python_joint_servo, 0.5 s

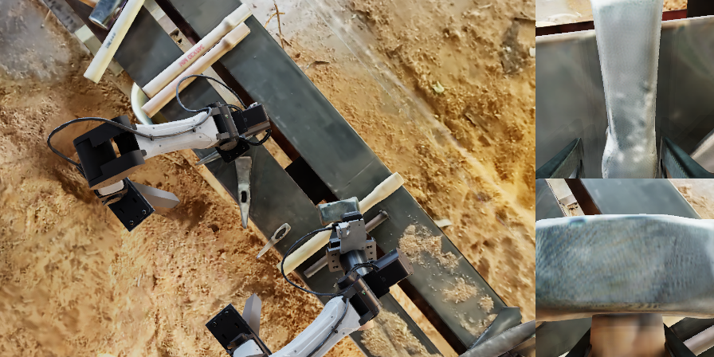R joints -4 91 65 -43 -39 -59, 350 -169 143, 32 61 -73, 89 -46 0, 33. L joints -19 103 61 -48 0 -13, 285 154 23, 0 0 -100, -9 -100 0, 47. Camera 234 -55 1362, 5 6 -100, 77 -64 0
right.servo_j([-0.076, 1.597, 1.128, -0.747, -0.679, -1.031])
right.gripper.move(0.033)
left.servo_j([-0.326, 1.797, 1.060, -0.833, 0.004, -0.231])
left.gripper.move(0.047)

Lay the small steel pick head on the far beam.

right.servo_j([-0.076, 1.596, 1.128, -0.747, -0.679, -1.031])
right.gripper.move(0.000)
left.servo_j([-0.325, 1.796, 1.038, -0.821, 0.003, -0.232])
left.gripper.move(0.005)
